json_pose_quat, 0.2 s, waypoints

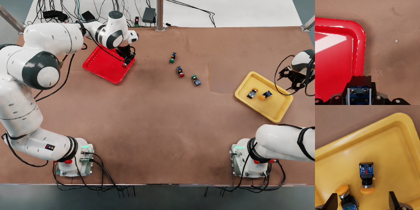R 371 -741 170, 0 0 -100, -88 -48 1, 72. L 581 231 123, -1 0 -100, -37 -93 0, 30. Camera -76 14 1034, 34 1 -94, 1 -100 -1
{"right": {"position": [0.371, -0.741, 0.170], "rotation": [0.002, 0.860, -0.510, -0.001], "gripper": 0.072}, "left": {"position": [0.581, 0.231, 0.123], "rotation": [0.001, -0.982, 0.190, 0.008], "gripper": 0.030}}

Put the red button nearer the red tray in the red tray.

{"right": {"position": [0.370, -0.742, 0.170], "rotation": [0.002, 0.860, -0.511, 0.000]}, "left": {"position": [0.621, 0.301, 0.113], "rotation": [0.003, -0.982, 0.189, 0.003], "gripper": 0.000}}
